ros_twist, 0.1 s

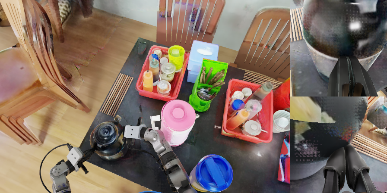R 365 127 128, 31 85 -43, 91 -13 40, 0. L 261 251 129, 65 -67 -36, -71 -70 2, 0. Camera 59 16 1079, 44 2 -90, 3 -100 -1

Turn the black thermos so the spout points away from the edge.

right_twist: {linear: {x: 0.006, y: 0.000, z: -0.002}, angular: {x: 0.03, y: -0.01, z: -0.03}}
right_gripper: {position: 0.000}
left_twist: {linear: {x: -0.007, y: -0.008, z: 0.001}, angular: {x: -0.01, y: -0.04, z: 0.03}}
left_gripper: {position: 0.000}
